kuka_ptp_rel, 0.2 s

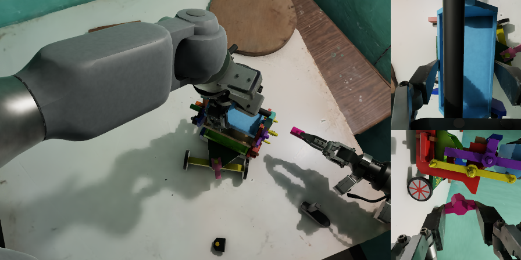R joints -4 21 -71 99 -50 6 36, 467 -101 117, 49 86 -15, -18 27 95, 38. L joints 112 61 -72 -98 -55 8 46, 484 73 200, 7 -31 -95, -90 39 -19, 65. Camera 183 140 922, 33 2 -94, 6 -100 0

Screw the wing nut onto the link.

R: PTP_REL {A1 -1.27, A2 1.72, A3 0.18, A4 -2.24, A5 -3.20, A6 -1.17, A7 4.89}
R: GRIP(0.0)
L: GRIP(24.1)
